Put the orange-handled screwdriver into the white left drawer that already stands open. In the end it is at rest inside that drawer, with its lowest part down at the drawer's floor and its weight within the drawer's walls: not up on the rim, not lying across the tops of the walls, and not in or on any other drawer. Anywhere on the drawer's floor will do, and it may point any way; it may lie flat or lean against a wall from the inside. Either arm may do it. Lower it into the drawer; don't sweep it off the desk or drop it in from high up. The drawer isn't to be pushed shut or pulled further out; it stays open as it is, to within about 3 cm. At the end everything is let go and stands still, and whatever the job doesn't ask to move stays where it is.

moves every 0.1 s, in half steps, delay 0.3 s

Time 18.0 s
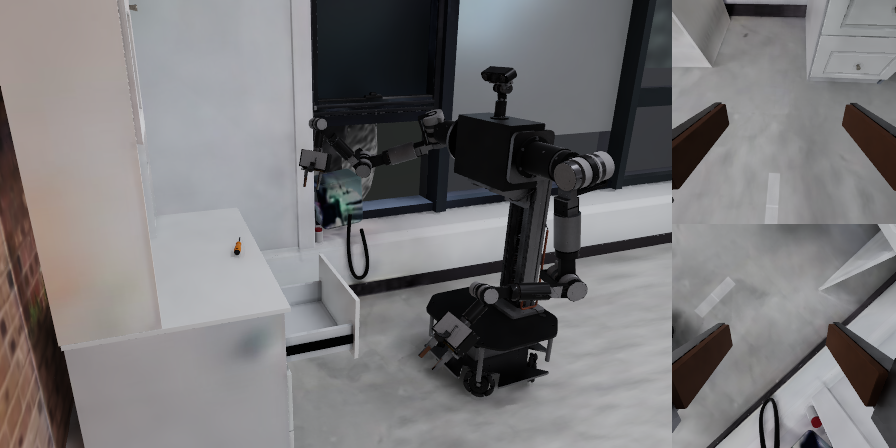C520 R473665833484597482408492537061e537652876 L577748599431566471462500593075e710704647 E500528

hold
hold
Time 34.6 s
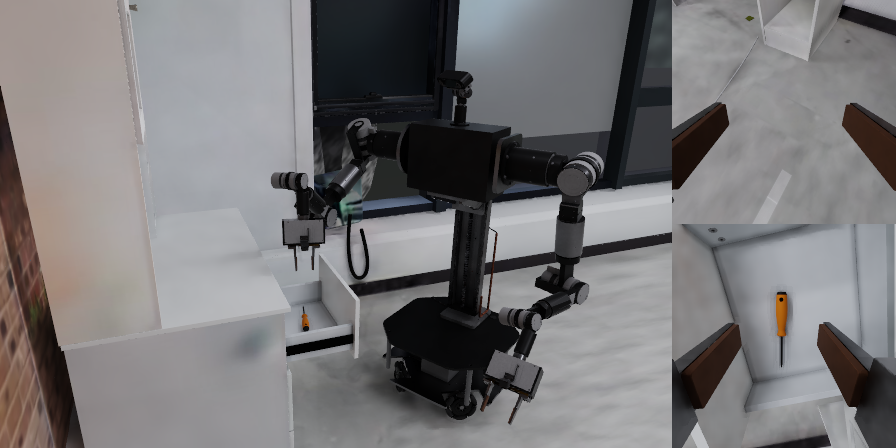C520 R477685644502599483401499486049e494663720 L615748537452566442423500564075e710704641 E472539

hold
hold
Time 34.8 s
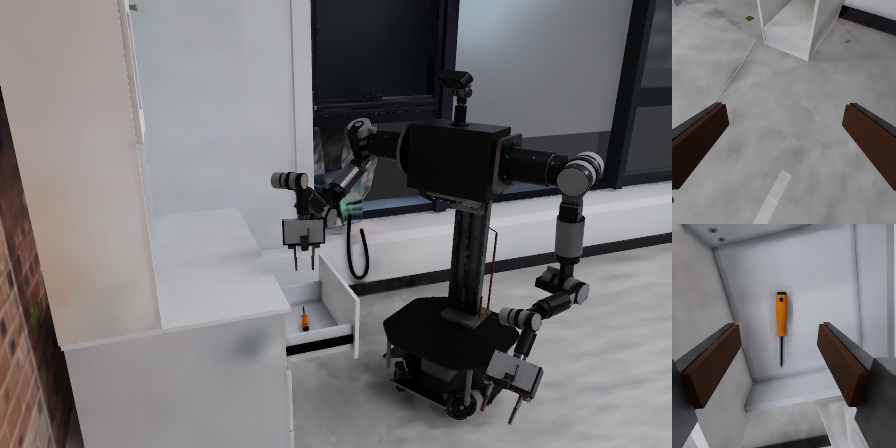C520 R477685644502599483401499486049e494663720 L615748537452566442423500564075e710704641 E472539

hold
hold
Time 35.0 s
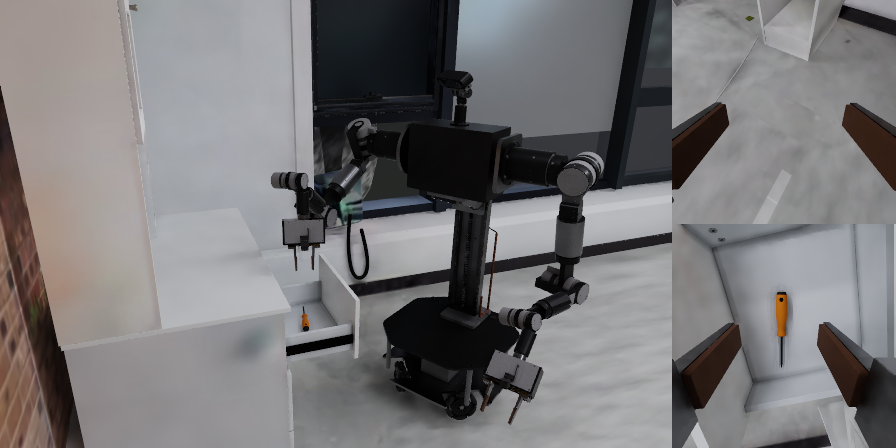C520 R477685644502599483401499486049e494663720 L615748537452566442423500564075e710704641 E472539

hold
hold
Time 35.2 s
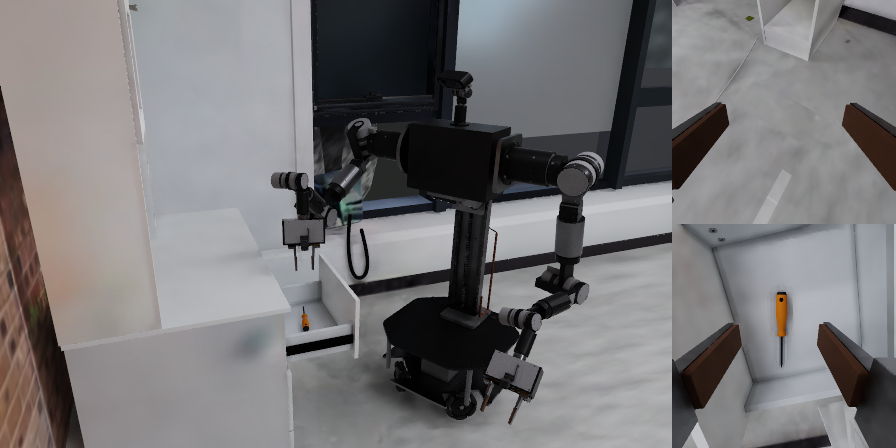C520 R477685644502599483401499486049e494663720 L615748537452566442423500564075e710704641 E472539

hold
hold
